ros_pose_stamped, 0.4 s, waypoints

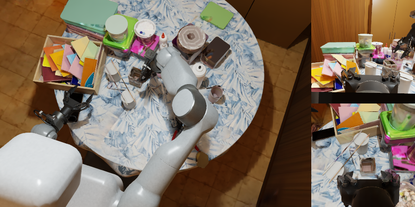R 590 -28 166, 6 45 -89, 99 -12 0, 88. L 415 195 198, 94 -19 -27, -19 -98 2, 89. Camera 89 -260 1391, 29 9 -95, 30 -96 0
right_pose: {position: {x: 0.5895, y: -0.0280, z: 0.1659}, orientation: {x: -0.728, y: -0.644, z: -0.175, w: 0.155}}
right_gripper: {position: 0.0885}
left_pose: {position: {x: 0.4151, y: 0.1946, z: 0.1976}, orientation: {x: 0.793, y: -0.071, z: 0.602, w: 0.066}}
left_gripper: {position: 0.0894}

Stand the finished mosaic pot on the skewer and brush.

right_pose: {position: {x: 0.5951, y: -0.0325, z: 0.1639}, orientation: {x: -0.718, y: -0.654, z: -0.178, w: 0.158}}
right_gripper: {position: 0.0892}
